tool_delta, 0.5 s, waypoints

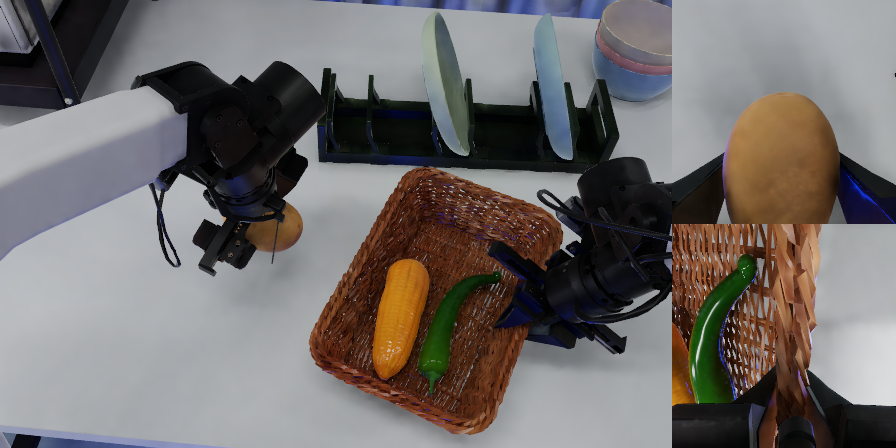R 176 634 338, -48 87 9, 78 47 -42, 9. L -87 586 443, 2 95 32, 48 -29 83, 60. Camera 711, -1 80 60, 100 1 0

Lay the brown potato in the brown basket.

R500500500500500500491 L402566457488485559460
